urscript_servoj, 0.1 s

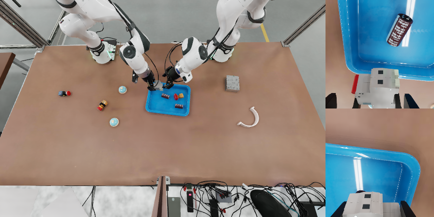R joints 46 16 6 -129 21 155 123, 350 -49 119, -1 28 -96, -100 -1 1, 68. L joints -9 17 -47 -133 -50 167 -93, 345 18 161, -2 -57 -82, 100 -1 -2, 88. Camera 816 24 948, -33 -1 -94, 0 100 -1
servoj([0.7967, 0.2759, 0.1056, -2.2554, 0.3709, 2.7119, 2.1460]) # right
rq_move(57) # right
servoj([-0.1628, 0.3013, -0.8127, -2.3152, -0.8750, 2.9109, -1.6303]) # left
rq_move(0) # left

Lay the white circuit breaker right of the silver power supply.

servoj([0.7985, 0.2835, 0.0990, -2.2432, 0.3297, 2.7024, 2.1761]) # right
rq_move(174) # right
servoj([-0.1349, 0.2778, -0.8390, -2.3441, -0.9267, 2.9374, -1.5971]) # left
